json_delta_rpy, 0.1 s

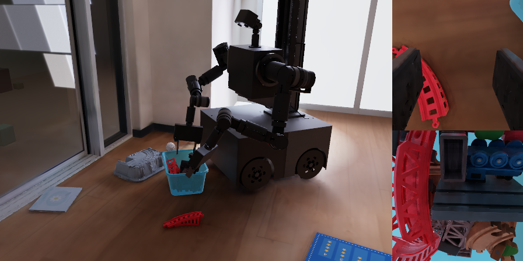R 393 -33 158, 18 11 -98, -96 23 -15, 86. L 483 334 223, 37 -34 -87, -73 -68 -5, 41. Camera 944 1683 950, -32 -88 -34, -94 34 0

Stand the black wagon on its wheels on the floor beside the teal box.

{"right": {"position": {"x": 1.3, "y": -0.7, "z": -4.8}, "rotation": {"roll": 0.4, "pitch": 0.0, "yaw": 0.1}, "grip": 0.71}, "left": {"grip": 0.47}}
